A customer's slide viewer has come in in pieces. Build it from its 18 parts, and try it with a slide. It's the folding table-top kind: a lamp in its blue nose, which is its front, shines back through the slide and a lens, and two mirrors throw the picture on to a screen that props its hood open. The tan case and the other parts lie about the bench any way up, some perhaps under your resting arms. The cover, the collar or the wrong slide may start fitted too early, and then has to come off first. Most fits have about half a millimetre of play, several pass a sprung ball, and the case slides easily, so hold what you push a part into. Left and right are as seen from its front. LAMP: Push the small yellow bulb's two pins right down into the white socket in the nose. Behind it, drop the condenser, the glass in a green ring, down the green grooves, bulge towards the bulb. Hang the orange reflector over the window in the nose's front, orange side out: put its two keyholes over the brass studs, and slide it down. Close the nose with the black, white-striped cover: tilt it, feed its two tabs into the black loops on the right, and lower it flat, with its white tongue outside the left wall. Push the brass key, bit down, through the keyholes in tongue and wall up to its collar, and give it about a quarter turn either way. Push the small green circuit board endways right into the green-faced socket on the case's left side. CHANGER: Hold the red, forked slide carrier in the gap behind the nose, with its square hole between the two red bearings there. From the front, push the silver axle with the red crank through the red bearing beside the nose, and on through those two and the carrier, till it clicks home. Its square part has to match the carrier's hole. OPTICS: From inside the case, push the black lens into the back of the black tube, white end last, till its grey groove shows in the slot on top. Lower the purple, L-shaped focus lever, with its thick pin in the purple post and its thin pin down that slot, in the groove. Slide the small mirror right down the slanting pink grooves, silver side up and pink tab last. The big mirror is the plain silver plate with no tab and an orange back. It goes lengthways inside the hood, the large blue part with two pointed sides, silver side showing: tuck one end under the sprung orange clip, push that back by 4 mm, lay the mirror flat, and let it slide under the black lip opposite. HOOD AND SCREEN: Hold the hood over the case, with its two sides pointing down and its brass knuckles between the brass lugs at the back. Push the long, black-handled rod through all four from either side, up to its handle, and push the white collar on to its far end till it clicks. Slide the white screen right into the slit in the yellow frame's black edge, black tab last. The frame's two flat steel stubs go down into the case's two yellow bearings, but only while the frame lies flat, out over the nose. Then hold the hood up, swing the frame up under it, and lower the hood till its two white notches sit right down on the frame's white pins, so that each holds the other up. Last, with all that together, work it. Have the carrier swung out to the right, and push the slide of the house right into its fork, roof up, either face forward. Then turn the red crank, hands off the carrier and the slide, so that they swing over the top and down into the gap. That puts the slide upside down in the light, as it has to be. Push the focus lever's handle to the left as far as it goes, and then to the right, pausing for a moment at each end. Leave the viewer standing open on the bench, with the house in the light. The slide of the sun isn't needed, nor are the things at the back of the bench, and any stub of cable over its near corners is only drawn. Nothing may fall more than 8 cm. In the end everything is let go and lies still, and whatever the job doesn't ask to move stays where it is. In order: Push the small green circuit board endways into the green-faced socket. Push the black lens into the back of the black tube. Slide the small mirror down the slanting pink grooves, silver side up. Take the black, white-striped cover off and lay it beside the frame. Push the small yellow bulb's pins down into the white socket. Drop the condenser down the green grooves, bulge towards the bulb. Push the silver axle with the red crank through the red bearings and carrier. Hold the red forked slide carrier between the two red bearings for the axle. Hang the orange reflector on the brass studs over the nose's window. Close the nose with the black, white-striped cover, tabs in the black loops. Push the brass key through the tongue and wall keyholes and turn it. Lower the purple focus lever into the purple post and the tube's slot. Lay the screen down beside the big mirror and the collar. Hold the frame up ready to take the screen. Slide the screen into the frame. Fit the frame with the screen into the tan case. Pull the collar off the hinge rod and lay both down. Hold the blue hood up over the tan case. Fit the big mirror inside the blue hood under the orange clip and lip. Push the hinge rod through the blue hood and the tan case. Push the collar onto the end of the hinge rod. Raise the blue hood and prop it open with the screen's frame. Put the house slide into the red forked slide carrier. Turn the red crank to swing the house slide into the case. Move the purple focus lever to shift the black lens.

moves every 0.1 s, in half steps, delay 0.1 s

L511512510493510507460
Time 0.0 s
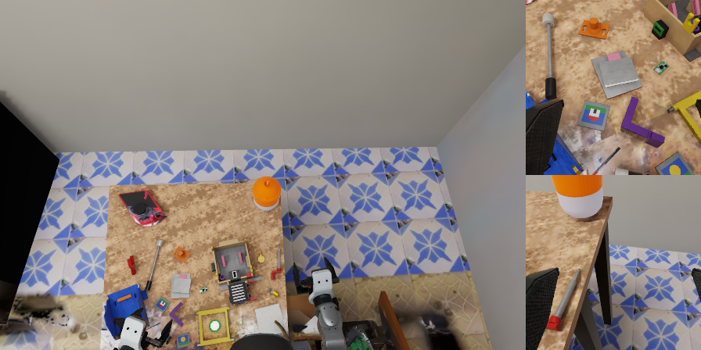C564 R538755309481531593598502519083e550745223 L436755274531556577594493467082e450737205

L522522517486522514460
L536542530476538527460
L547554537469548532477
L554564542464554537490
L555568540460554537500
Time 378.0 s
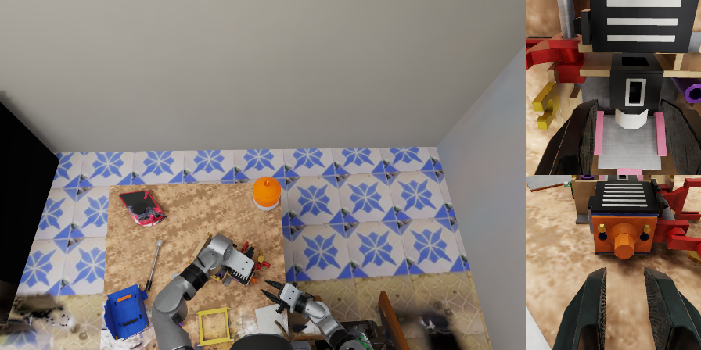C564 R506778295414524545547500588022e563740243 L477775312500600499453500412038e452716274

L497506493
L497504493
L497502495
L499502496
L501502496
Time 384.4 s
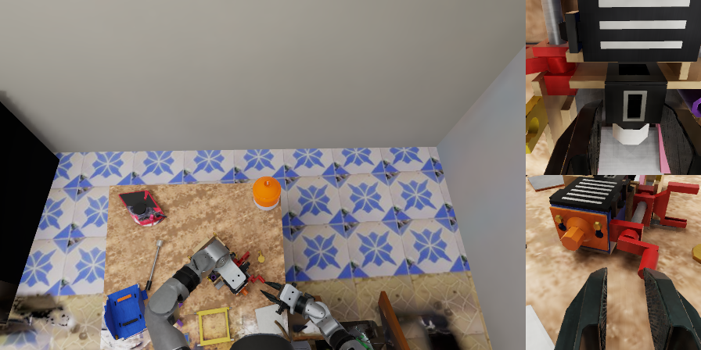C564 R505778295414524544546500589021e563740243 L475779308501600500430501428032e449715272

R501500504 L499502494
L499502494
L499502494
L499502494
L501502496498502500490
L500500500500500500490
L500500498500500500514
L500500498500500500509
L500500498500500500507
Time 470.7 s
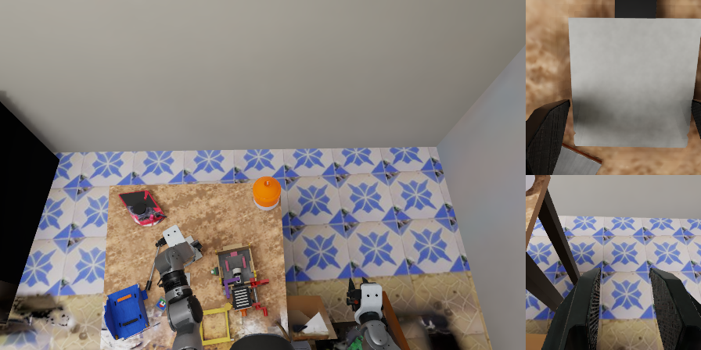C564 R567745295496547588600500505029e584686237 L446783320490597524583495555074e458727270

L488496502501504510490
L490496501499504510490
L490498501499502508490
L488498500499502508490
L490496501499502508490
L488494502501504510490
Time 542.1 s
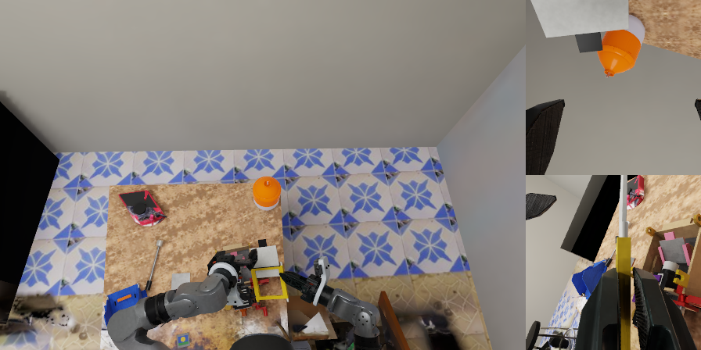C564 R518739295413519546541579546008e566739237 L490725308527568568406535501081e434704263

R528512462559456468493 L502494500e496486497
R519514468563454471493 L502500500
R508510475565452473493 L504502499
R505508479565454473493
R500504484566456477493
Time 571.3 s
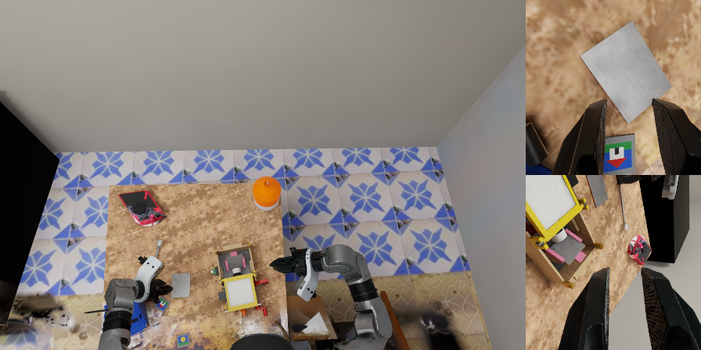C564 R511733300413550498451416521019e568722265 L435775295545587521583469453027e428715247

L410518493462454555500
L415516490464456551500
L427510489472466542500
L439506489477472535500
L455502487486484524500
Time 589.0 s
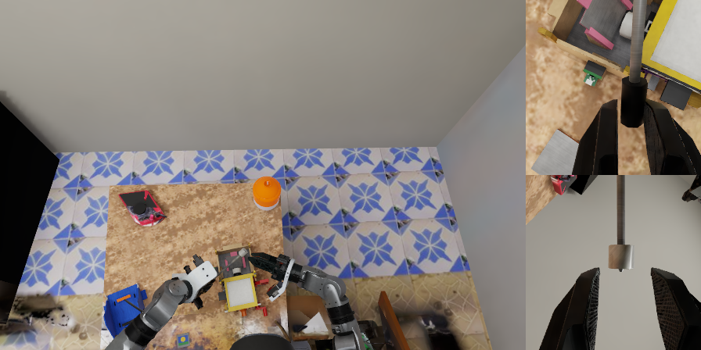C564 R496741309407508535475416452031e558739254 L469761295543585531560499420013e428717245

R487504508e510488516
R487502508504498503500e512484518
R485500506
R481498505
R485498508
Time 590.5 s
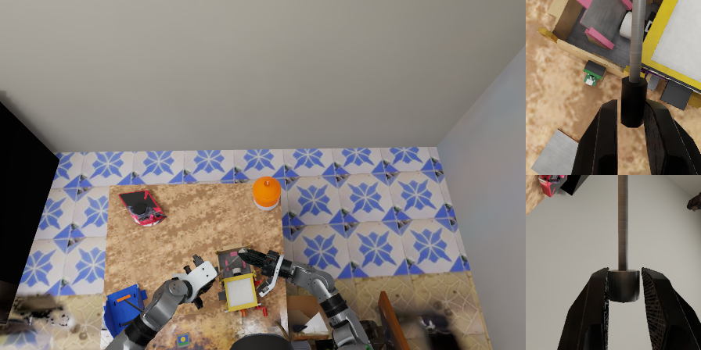C564 R490742312406505533478416450019e558736259 L469761295543585531560499420013e428717245

R503498505
R503498505
R503498505
R503498505
R503498505
R503498505
R503500505
R504500503
R509494507
R512490512
R512492512
R516490514
R521488519 L496502499
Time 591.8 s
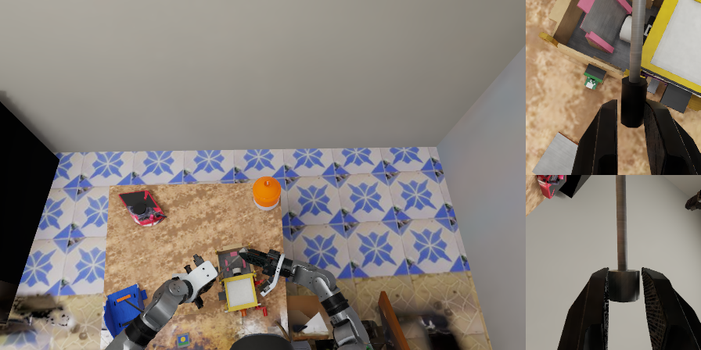C564 R490741312405505531479416450019e558735260 L469760296544584532559500420013e428717245

R520490517 L496502499
R511488510
R507486505
R507488505e511486510
R509488505e511486510
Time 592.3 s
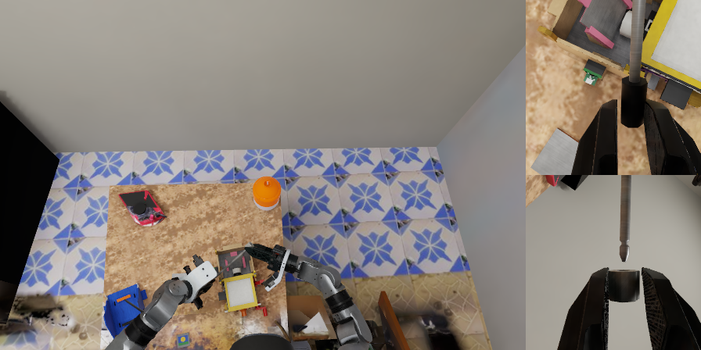C564 R494739315406506534477417450019e560733261 L469761295543585531560499420013e428717245

R509490505
R504492503
R505490505
R509488505
R507490505
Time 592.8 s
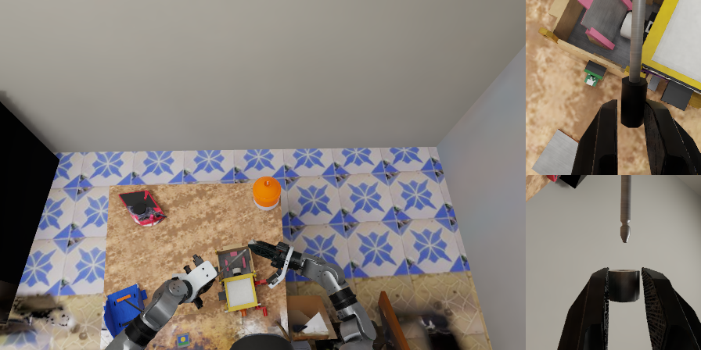C564 R496738317406506534477416450019e561731262 L469761295543585531560499420013e428717245

R504492503
R500494500
R498494500
R498494500
R498494500
R498496500
R498496500
R504510503484508500490
R506524503468516497490
R510538503450526499490
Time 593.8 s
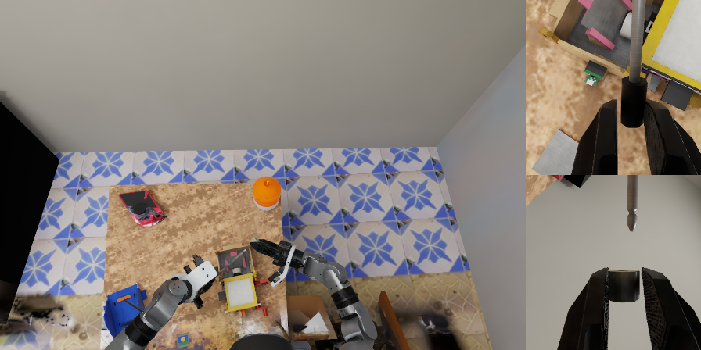C564 R498739318408509537474414456019e562731262 L469761295543585532560499420013e428717245

R508542501439530501490
R510544501433534502490
R512544502431536502490
R514546504431536502490
R514548504429536500490
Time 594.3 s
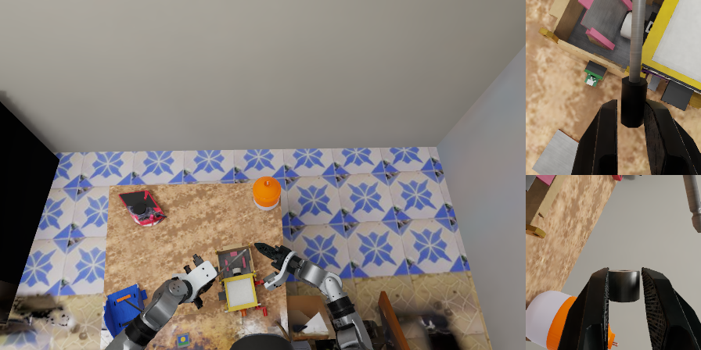C564 R501750319420532550467406507019e559736257 L469761295543585532560499420013e428717245

R512550502429536500490
R512552500429536500490
R514554500429538500490
R514554500430538498490
R514554502430538498490
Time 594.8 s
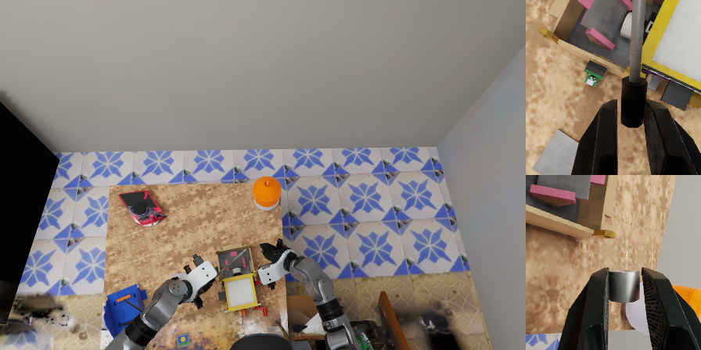C564 R505761319435560546476426562019e553739257 L469761295543585532560499420013e428717245

R516558500430538498490
R516560500428538497490
R516562498428538496490
R514560498430536496490
R515560494434534496490
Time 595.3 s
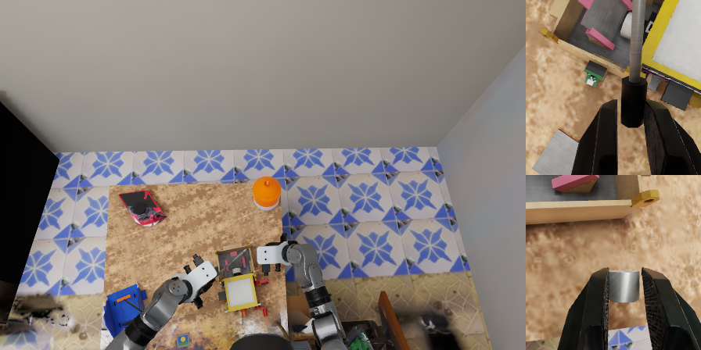C564 R508772321447581526499469595019e545736264 L469761295543585532560499420013e428717245

R511548492448526496490
R509540491458520496490
R503524492478510497490 L495480495500500502490
R501516494490502497490 L489462490502502502490
R496506497 L462456468500508512490
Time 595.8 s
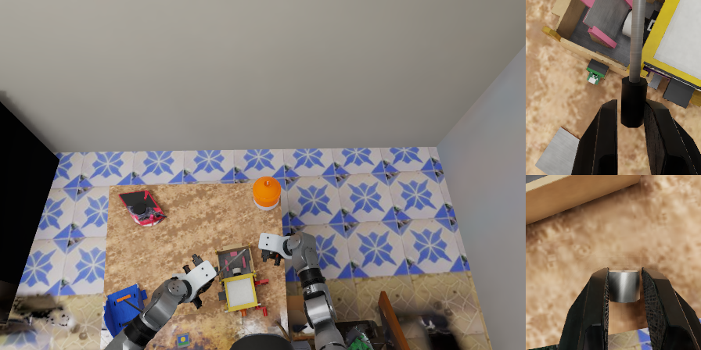C564 R511780320451587508516501599019e540727273 L467759296541585532560501420013e427715244

R496502499 L443462447501516518490
R493496503 L421496432493526531490
R493496505504496499490 L421518434493538535490
R493496505504496499490 L421546444486542542490
R493496503504496499490 L420560454483544546490
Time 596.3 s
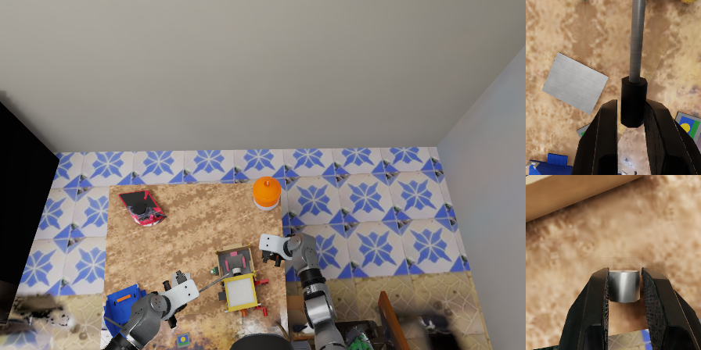C564 R511781319451587506517502599019e540727273 L451759280526595519547505412013e424700234

R495496503505496497490 L429576459478536541490
R495496505505496497490 L430598439466526539490
R495498503503496496490 L451594450471518530490
R496500501503496496490 L460584458476512525490
R495498503505494497490 L474566470484506516490
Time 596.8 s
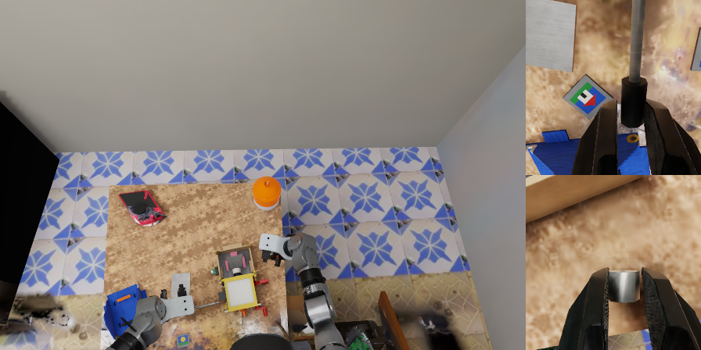C564 R511781319451587507517502598019e540727273 L439775274503600502523501403013e424705236

R493496503505494497490 L483550479490502511490
R493496503504494499490 L490528486495500505490
R495498503505496497490 L494514489
R495498503505496497490 L497506493
R495498503505496497490 L499506494
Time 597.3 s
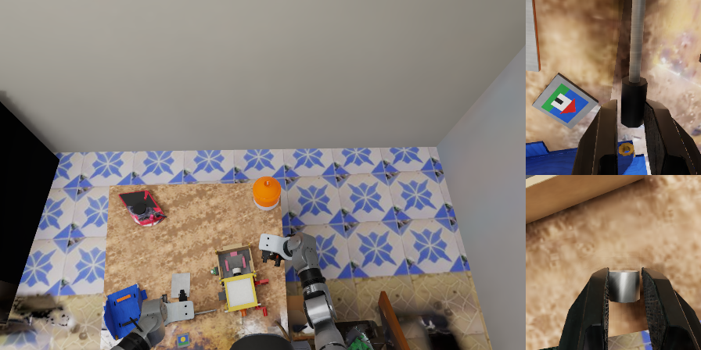C564 R511780319451587507517502599019e540727273 L436782271498600497521498402013e425711237

R495498503505496497490 L499506492
R495498503505496497490 L501504492
R496498501503496496490 L501504494
R496500501503496496490 L501504494
R496500501503496496490 L501504492
R496500501505496497490 L501504494
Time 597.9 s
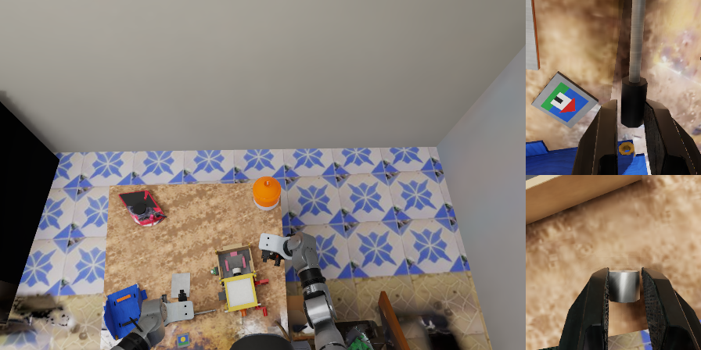C564 R511780320451587507517502599019e540727273 L436782271497600497521498402013e425711237

R495498503505494497490 L501504494
R495498503505494497490 L501504492
R496498501503494496490 L501504492
R495498503505496497490 L501504492
R495498503505496497490 L501504492
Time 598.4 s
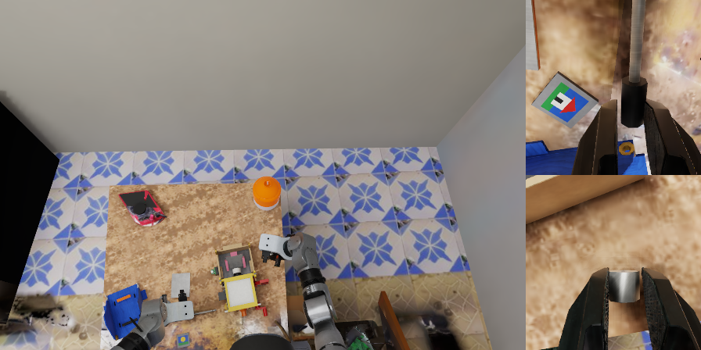C564 R511781319450587506517502599019e539727273 L436782271497600497521498402013e425711237

R495496505505496497490 L501504492
R495498503503496496490 L501504494
R498498502503496496490 L503502496
R496498501505496497490
R495496503505496497490
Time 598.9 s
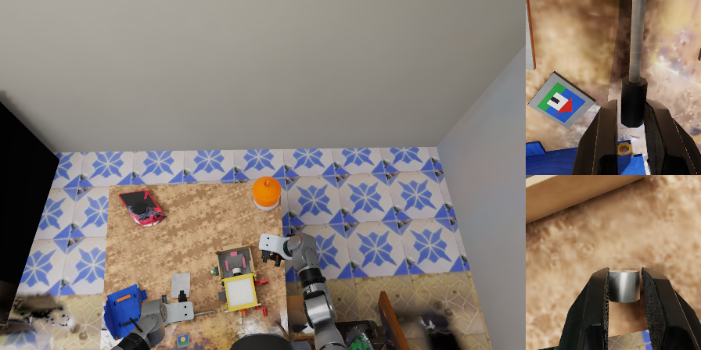C564 R511781319451587506517502599019e539727273 L436782271497600497521497402013e425711236

R495498503505496497490
R498500502503496496490
R497500504503494496490
R495500503503494496490
R495498503505496497490
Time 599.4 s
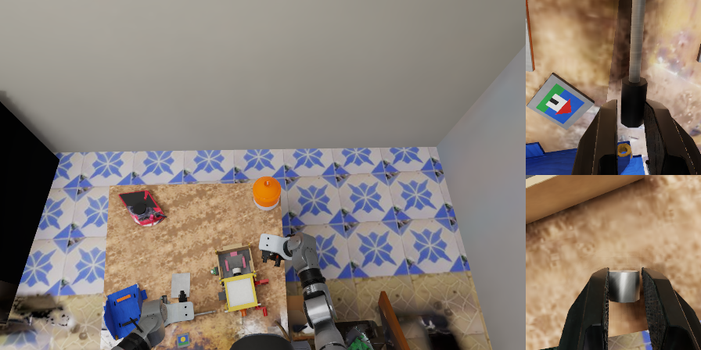C564 R511781319451587506516502599019e539727273 L436782271497600497521497402013e425711236

R495498503505496497490
R495496503505496497490
R498498502505496497490
R495498503505496497490
R495502503505496497490
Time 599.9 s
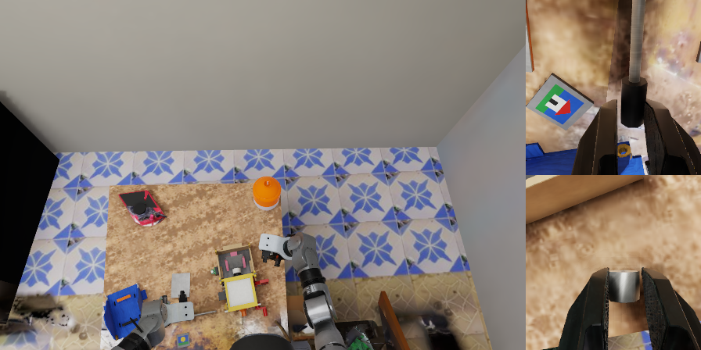C564 R511780319450587507517502599019e539727273 L436782271497600496521497402013e425711236

R497508504505494497490
R495508505505494497490
R493508505505494497490
R493510505505496497490
R493510503505494497490
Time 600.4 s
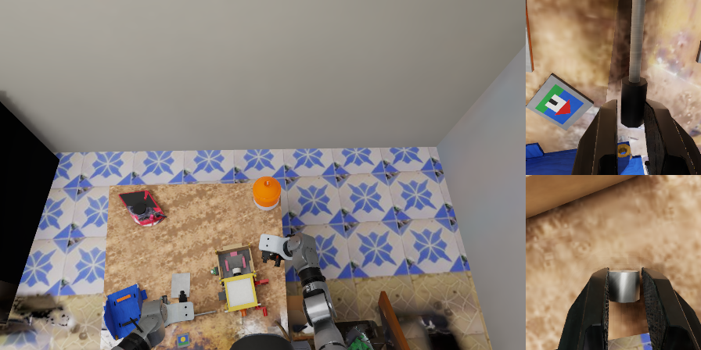C564 R511782320451587507516501599019e539726274 L436782270497600496521497402013e425711236

R493506503505494497490 L498506500
R496502501505494497490 L498510500
R496500501504496499490 L498512500
R495498503 L496512501
R496498501 L496512501
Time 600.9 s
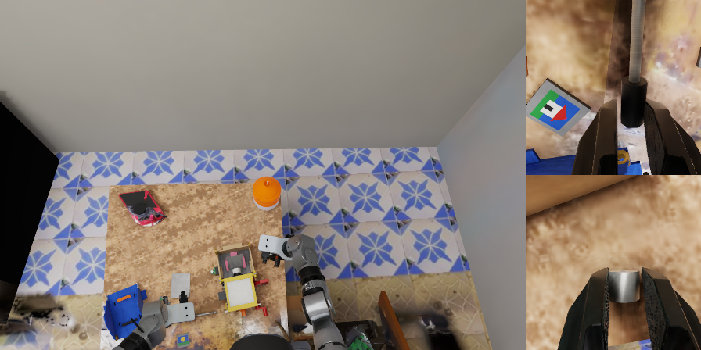C564 R510783320451587508516500599019e538725275 L437784270498600496521497402013e425712236

R498500502 L495512503
R498498502503496496490 L495508503
R498500502503496496490 L495504503
R498500502503496496490 L496502501
R498500502503496496490 L496500501
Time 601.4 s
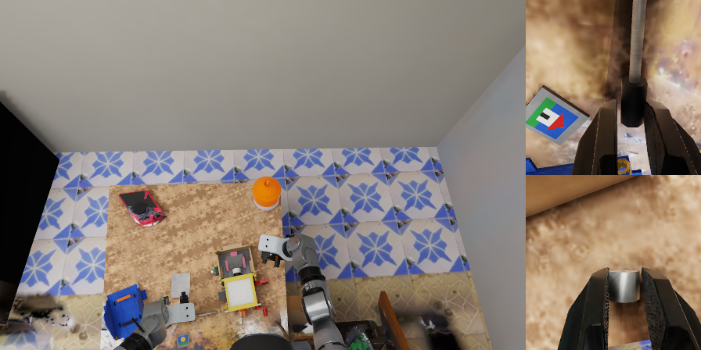C564 R510783320451587508516500599019e538725275 L437786270498600496521496402013e425714237

R498500502503496496490 L496500501
R498500502503496496490 L496500501
R498500502503496496490 L496500501
R498500502503496496490 L496500501
R498498502503496496490 L496500501
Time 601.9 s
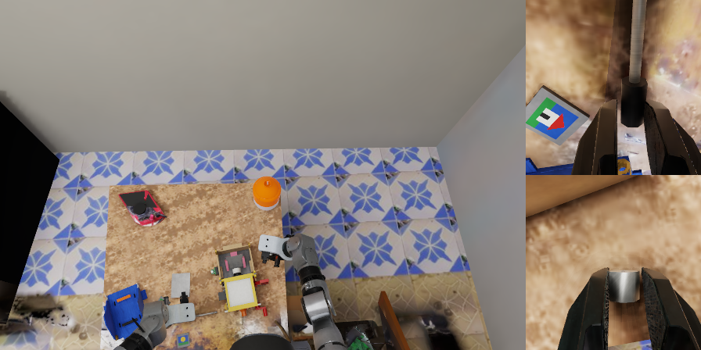C564 R510783320451587507516501599019e538724275 L437786270498600496521497402013e425714237

R498500502503496496490
R498498502503496496490
R498502502503496496490
R495502503505496497490
R496502501503496496514
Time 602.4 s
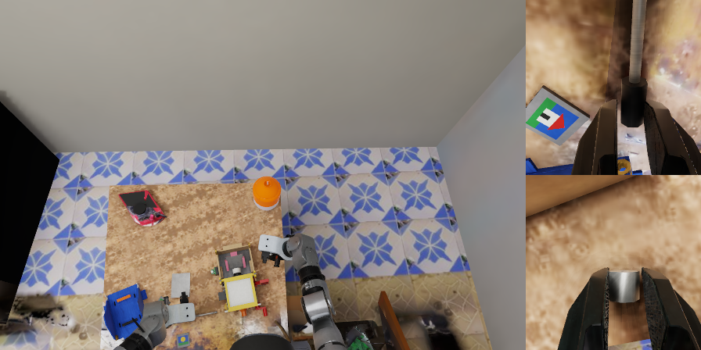C564 R510783320451587507516501599019e538724275 L437786270498600496521497402013e425714237

R498502502505496497509
R498502500503496496507
R497498504505496497500
R498500502503496496500
R497498504503496496500
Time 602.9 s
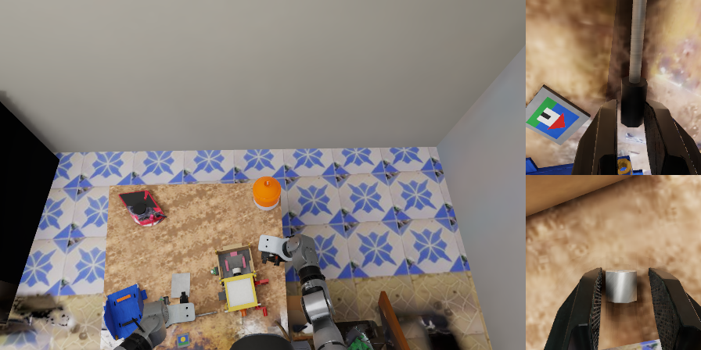C564 R510784320451587508516500599028e538724275 L437786270498600496521497402013e425714237

R502490500503494496500
R504480501503494496500
R510464503507494497500
R513456506507496495500
R514456504507496495500
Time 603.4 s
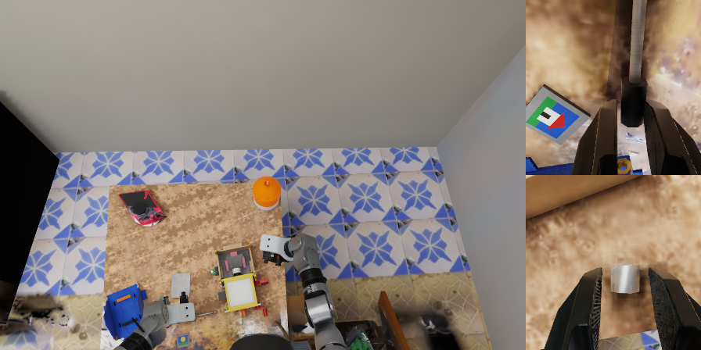C564 R512781319450586506516502599028e540727273 L437786270498600496521497402013e425714237

R508460503505496495500
R504476503505496495500 L500500500500502500514
R502490502505496495500 L502500500500502500509
R502498502503496494500 L502500500500500500506
R502500502503496494500 L504500501
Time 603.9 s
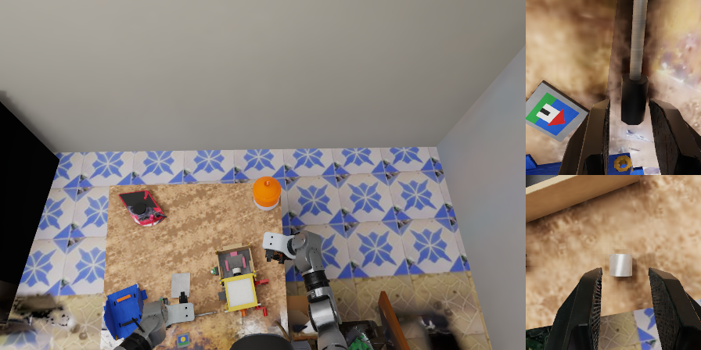C564 R513775319450586507515501599028e542729271 L436786270497600496521497402022e425714237

R500500502503496494500 L506500501
R500500502505496495500 L508500501
R500500502505496495500 L510488499
R499500504505496495500 L510476497
R500500502503496494500 L510456501503496492500
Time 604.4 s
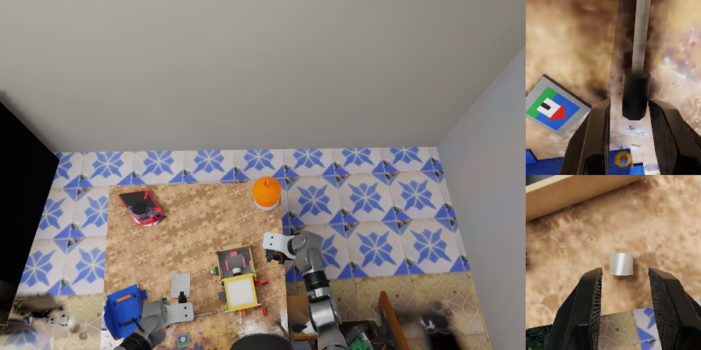C564 R513775319450586507515501599028e542730271 L435785271495600497522498402022e425712236

R500500502503496494500 L510446501508490489500
R500500502503496494500 L503442507521470483500
R499500504503496494500 L500442516536454477500
R499500504503496494500 L498450528547444470488
R499500504503496496500 L505452549555440468488
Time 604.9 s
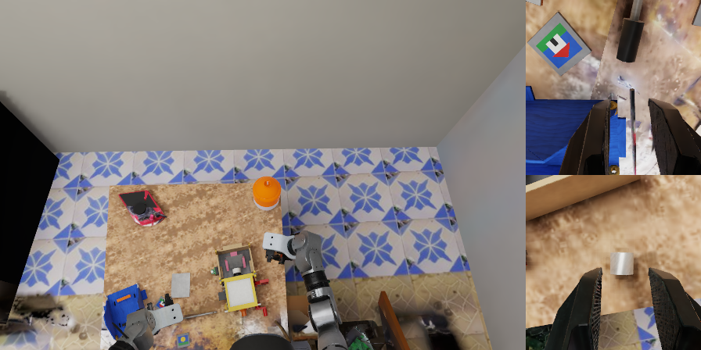C564 R513775319450586507515501599028e542730271 L430776266498600505541505409019e424701230

R499498504505496497500 L505448579567438467493
R499498504505496495500 L485444587570438476500
R499496506505498495500 L476462541554440480500
R499498504505498495500 L476470525548440477500
R497498504505496497500e510496503 L479474519546440474500
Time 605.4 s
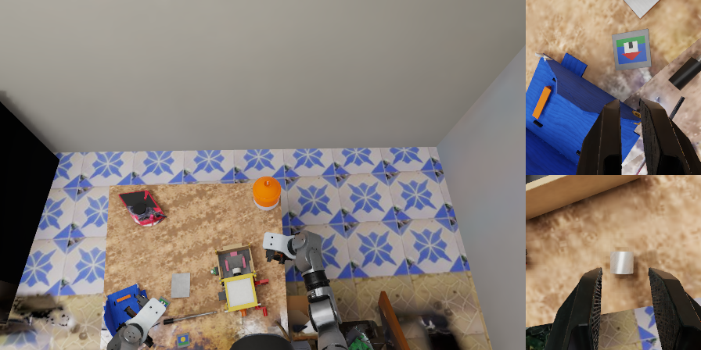C564 R513775319450587507516501599028e543729271 L427769274504589545580524446010e426704214

R497498504505496497500e510494503 L479474519546440474500
R496500501 L479474519548438475500
R492498501503496496500 L479474521548438475500
R495498503505496497500 L477480519548440475500
R497496506505496497500 L475486517548440477500
